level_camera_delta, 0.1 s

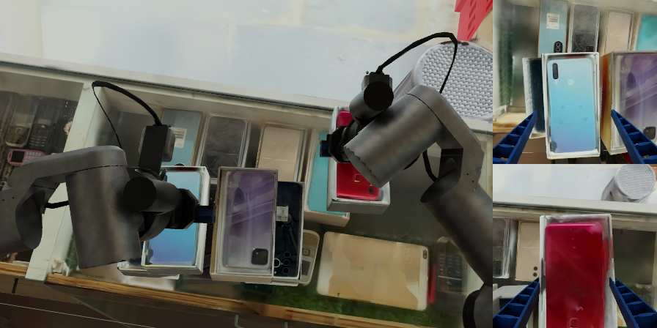R 187 855 364, 1 94 33, 100 1 -6, 84. L -115 819 252, 12 95 30, 99 -11 -7, 100. Camera 958, 0 93 38, 100 0 0

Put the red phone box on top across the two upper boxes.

R520467462501500503483 L472488513502500502501
